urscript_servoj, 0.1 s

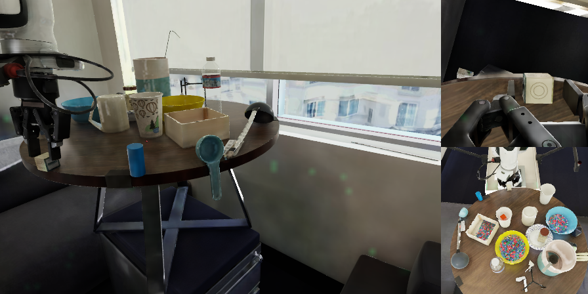R joints 16 -48 -15 -162 -14 106 -1, 257 -13 31, -16 -4 -99, -23 97 0, 57. Camera 55 -603 234, 76 54 -36, 57 -82 -3
servoj([0.2748, -0.8313, -0.2622, -2.8266, -0.2397, 1.8535, -0.0239])
rq_move(90)

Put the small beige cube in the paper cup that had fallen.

servoj([0.2744, -0.8296, -0.2622, -2.8266, -0.2397, 1.8543, -0.0239])
rq_move(88)
